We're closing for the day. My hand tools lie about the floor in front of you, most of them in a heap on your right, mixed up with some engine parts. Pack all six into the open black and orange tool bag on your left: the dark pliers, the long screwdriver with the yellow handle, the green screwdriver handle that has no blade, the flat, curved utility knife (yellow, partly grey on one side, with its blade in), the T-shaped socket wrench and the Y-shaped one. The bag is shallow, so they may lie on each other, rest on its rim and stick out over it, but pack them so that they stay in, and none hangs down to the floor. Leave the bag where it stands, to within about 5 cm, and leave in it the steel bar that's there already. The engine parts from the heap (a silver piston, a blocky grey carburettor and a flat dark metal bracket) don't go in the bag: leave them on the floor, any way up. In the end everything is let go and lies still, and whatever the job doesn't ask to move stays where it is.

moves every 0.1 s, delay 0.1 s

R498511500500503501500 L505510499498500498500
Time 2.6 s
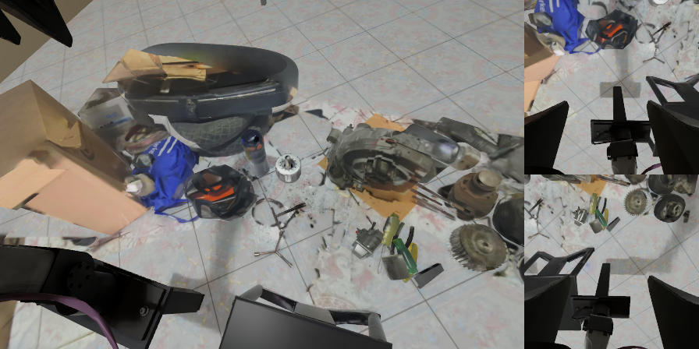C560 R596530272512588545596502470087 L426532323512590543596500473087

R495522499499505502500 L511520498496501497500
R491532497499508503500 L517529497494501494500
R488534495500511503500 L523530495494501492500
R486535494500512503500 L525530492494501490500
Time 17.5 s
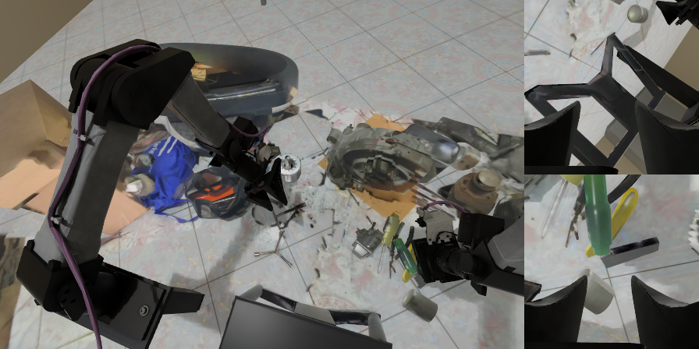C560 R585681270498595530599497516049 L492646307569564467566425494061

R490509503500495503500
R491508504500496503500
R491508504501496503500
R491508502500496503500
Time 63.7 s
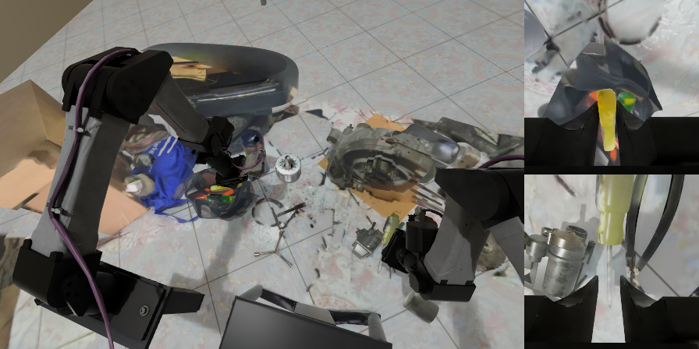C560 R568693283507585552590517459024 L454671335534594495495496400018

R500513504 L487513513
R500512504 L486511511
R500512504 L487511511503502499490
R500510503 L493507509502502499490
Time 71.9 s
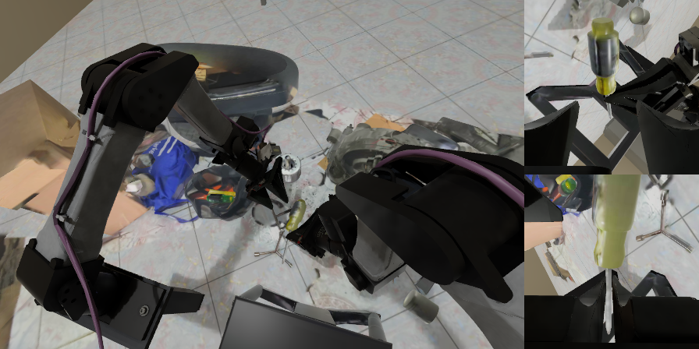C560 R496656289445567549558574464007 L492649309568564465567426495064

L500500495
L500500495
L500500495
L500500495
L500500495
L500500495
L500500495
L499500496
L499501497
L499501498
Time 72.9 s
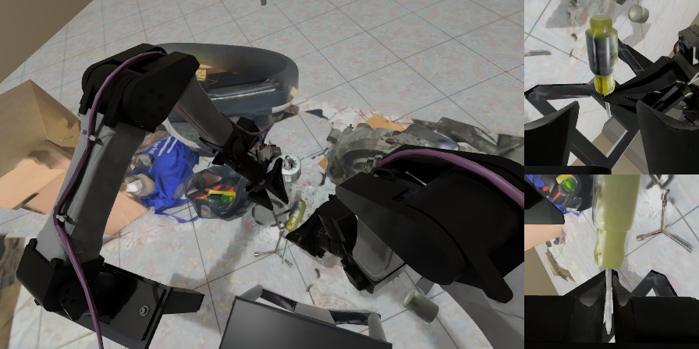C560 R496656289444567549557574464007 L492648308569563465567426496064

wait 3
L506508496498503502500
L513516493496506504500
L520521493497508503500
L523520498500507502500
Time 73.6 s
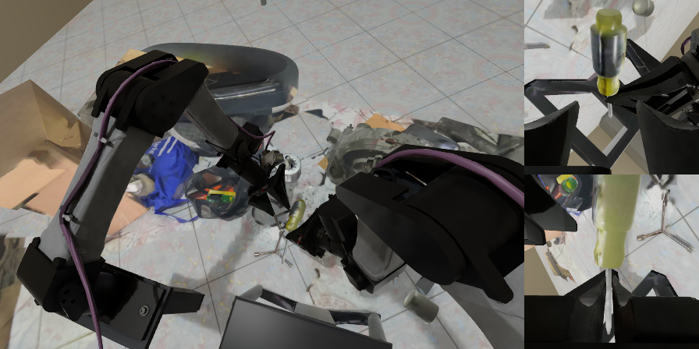C560 R496656289444567549557574464007 L493652304565563458569428499064

L518512503502504500500
L515509505503502500500
L514508505503501500500
L514508504
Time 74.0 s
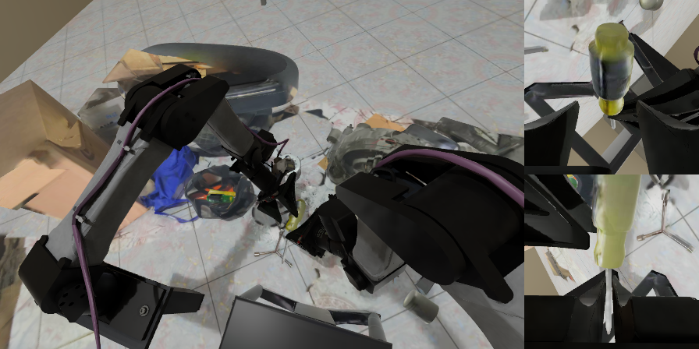C560 R496656289444567549557574464007 L498657301562563453570429496064

L512507504
L511506506503499500500
L511505508504499499500
L511505508504499499500
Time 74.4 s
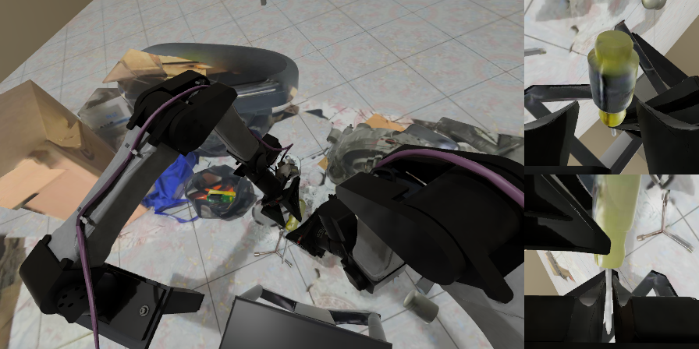C560 R496656289444567549557574464007 L500660299561563452571429496064

L512505507503500500500
L511505506503500500500
L510503508503500500500
L507502509504499499500
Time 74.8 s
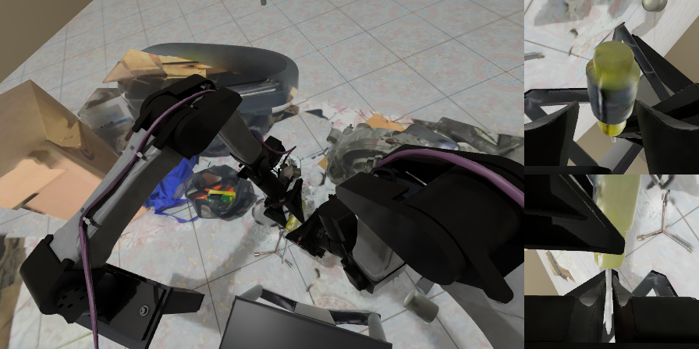C560 R496656289444567549557574464007 L502661298561563452571429496064

L507501511504499499460
L506500510504499499460
L504500508503500500460
L503501508504500500467
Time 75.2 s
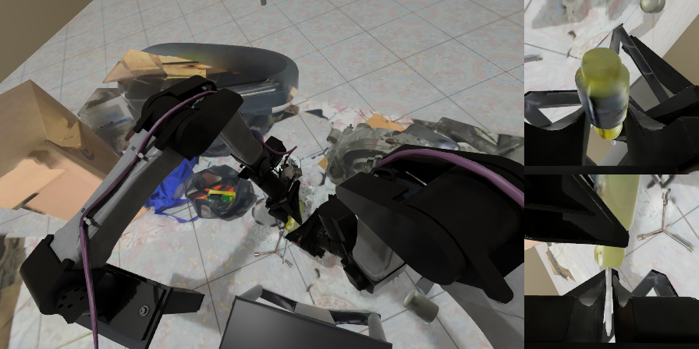C560 R496656289444567549557574464007 L503661298562563452570429497034

L503501509504500500467
L503501509504500500467
L504501509504500500490
L503501509504500500490
L504501509504500500490
L504501509504500500490
L504501509504500500490
L504501509504500500490
L504501509504500500490
L503501509504500500490
L503501508504500500490
L503501507503500500490
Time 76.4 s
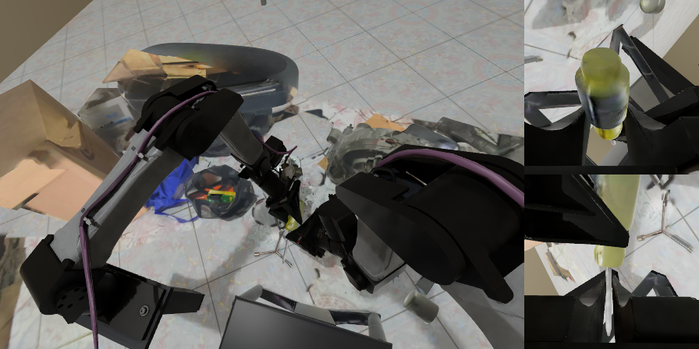C560 R496656289444567549557574464007 L503661299562563453570429496034

L502501507503500501490
L502501507503500501490
L502501507503500500490
L502501507
L502501507
L502501507
L502501507
L502501507
L501501506
L501501506
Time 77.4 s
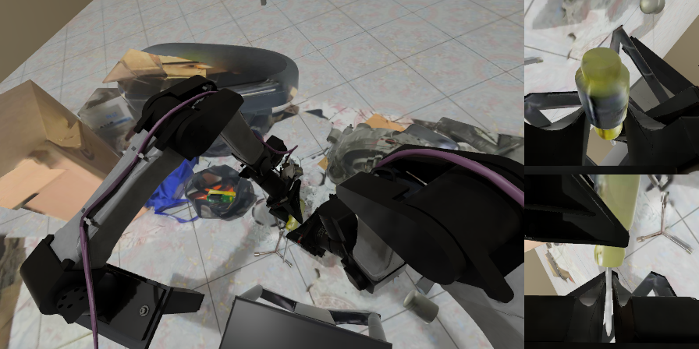C560 R496656289445567550557574464007 L503661299562563453570429496034

L501501506
L501501506
L501501506
L501501506
L501501505
L501501505
L501500504
R499500498 L501500504
R499500498 L502500504
R499500498 L502500504
R499500498 L501500504
R499500498 L501500503
R498500498 L501500503
R499500498 L501500503
R499500498 L501500503
R499500498 L501500503
R498500498500500500528 L501500503
R499500498500500500528 L501500503
R499501499500500499521
R503503501 L500496495497500499490
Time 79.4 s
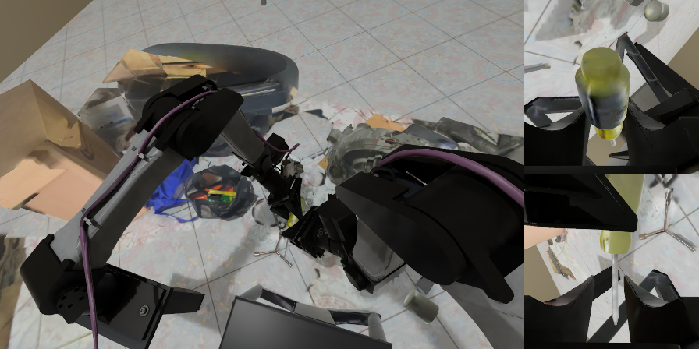C560 R495655289443566548557575465033 L504663301560567456571430492034

R504503502500502498500 L500495494496500498490
R504504503500503497500 L499495494496500498490
R505504503501503497500 L500495494496500498490
R505504504501503497500 L500495494497500498490
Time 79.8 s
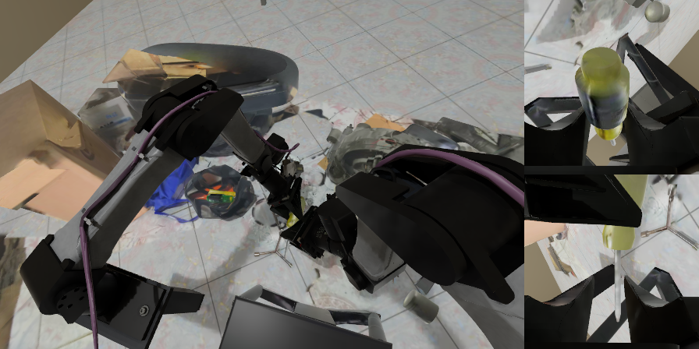C560 R495655288441566547556575466034 L504663302560567456572431492034

R513496497501503497500 L500495494496500498490
R520488491501504497500 L499495494496500498490
R532486487500505494500 L491487499496500499490
R540490487500505491500 L484480505497501499490
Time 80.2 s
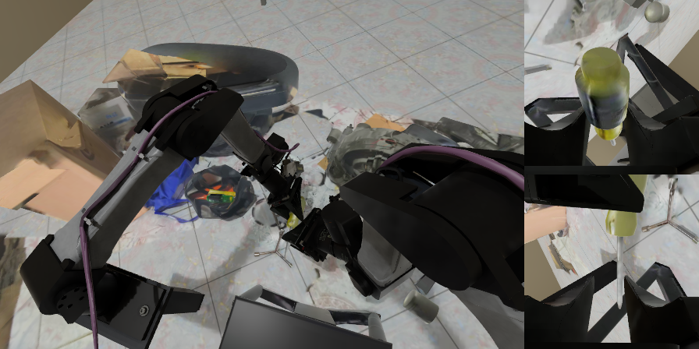C560 R496651285441566547556575466034 L504663302560567456571430492034

R536497494500505491500 L485479507498501498490
R540509499501506487500 L485477514503505496490
R544519500500507484500 L485474516507510496490
R553526499499508480500 L484473521510513495490
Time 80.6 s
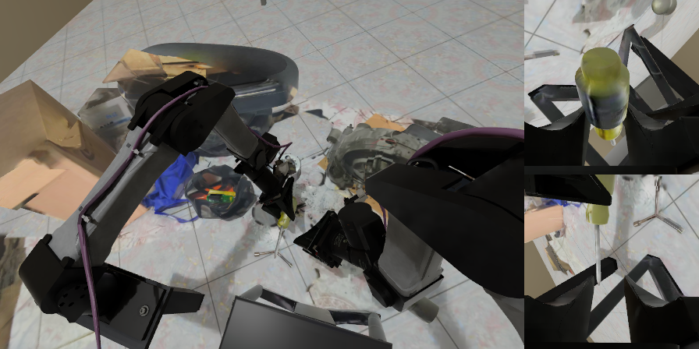C560 R504648282445569547559572464034 L496662302556567452574433494034

R545522501500508482500 L493476523511510493490
R546522503500508481500 L495479523513511493490
R549525501500508480500 L494481519512513495490
R557527502500509478500 L491483518512515497490
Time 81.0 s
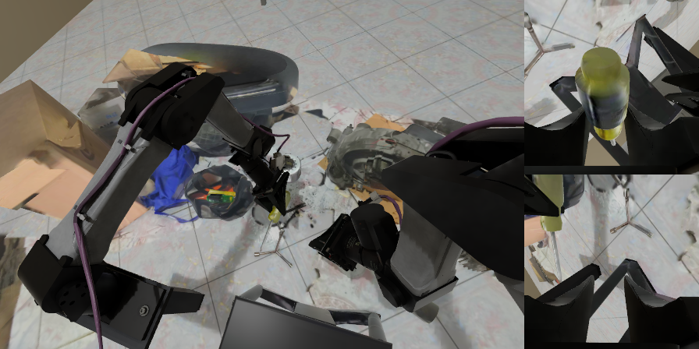C560 R514652281455575548565565460034 L491659305551570451573434481034

R549524500499508480500 L494484518510511496490
R551528495497507479500 L494484519511511496490
R554530493497507478500 L492483518510512496490
R561533493497509476500 L491482519511513497490
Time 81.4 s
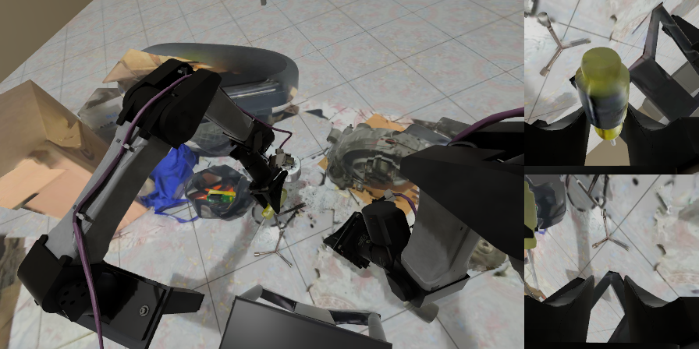C560 R524655283466579551570557457034 L487659307544574450570436467034

R556533489496508478500 L494483519511511496490
R557536483494508477500 L493482520511511496490
R560537482493508477500 L492482519510512497490
R564538482492508475500 L490482519511514497490
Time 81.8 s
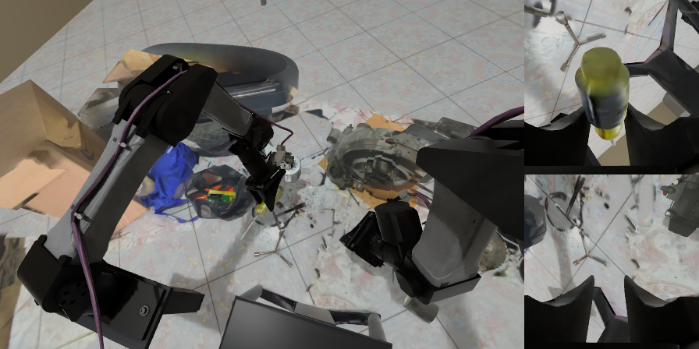C560 R535660284480583552575548453034 L483658310538578451565440454034

R556534484493507478500 L493483518510511497490
R555532486494507478500 L492482519510512497490
R557532485494507477500 L490482519510512498490
R562534483493509475500 L488483520511514498490
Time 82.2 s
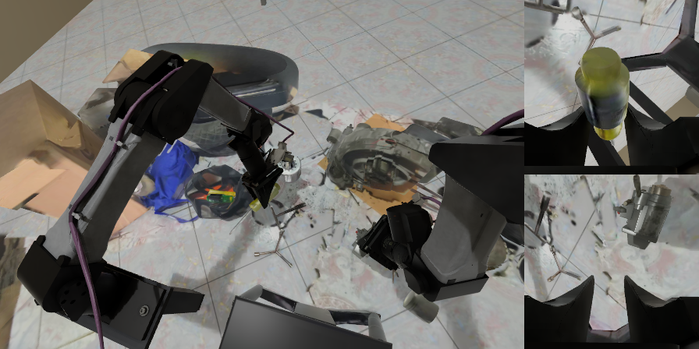C560 R547666284494586551578536448034 L479658313531582453559444442034

R553529482494507478500 L492483518510511497490
R553528482493507478500 L492482517509512498490
R555529482493507477500 L489482516509512498490
R561532482493509476500 L486483516510514499490
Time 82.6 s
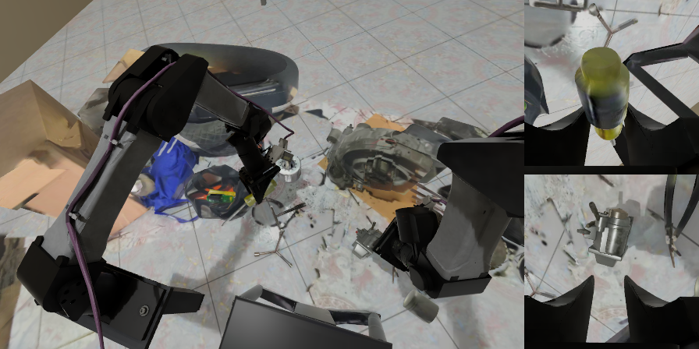C560 R558671284509587549579524444034 L475657317525586456551450430034

R551527479493507479500 L489484513508511499490
R548530481493506481500 L486484512508512499490
R546535486493506482500 L483485510508513500490
R547539488493506483500 L481486511509514500490
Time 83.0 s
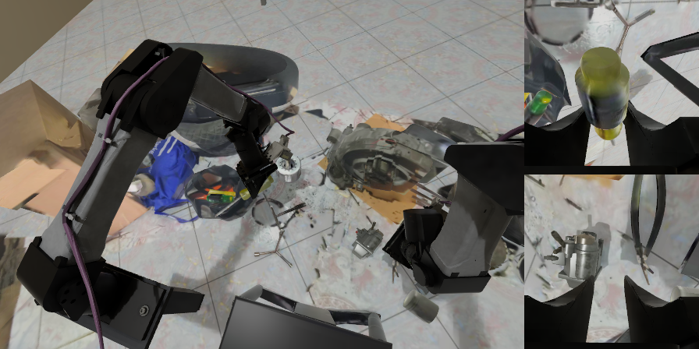C560 R569678285521585548579514440034 L472656321520590461542456420034

R543542488492505486500 L478485515511517501490
R538545489492504488500 L476485518513520501490
R529535484492503490500 L473485520515522501490
R522524477492503491500 L471485521515523501490
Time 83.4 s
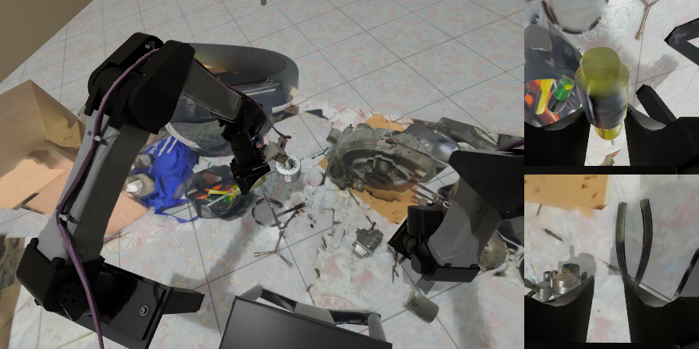C560 R577687290528583548578509438034 L465655324512594468528466410034

R517516472491503492500 L470484520515524502490
R516515473492504493500 L470485519515525503490
R516515473492504493500 L470485518515525503490
R516515474493504493500 L470485517514525504490
